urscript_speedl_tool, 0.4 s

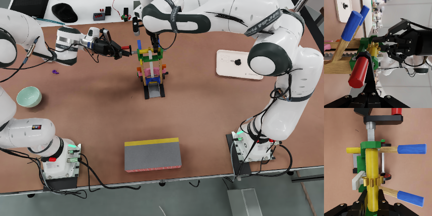R -43 752 688, 2 100 -2, -13 2 99, 21. L -188 755 659, 96 3 -29, 2 -100 -2, 0. Camera 1050, -1 91 42, 100 1 0

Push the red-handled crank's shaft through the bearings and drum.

speedl(in_tool([-0.001, -0.001, 0.000, 0.00, 0.00, 0.00]), a=5) # right
rq_move(255) # right
speedl(in_tool([0.011, 0.001, 0.022, 0.00, 0.00, 0.00]), a=5) # left
rq_move(255) # left
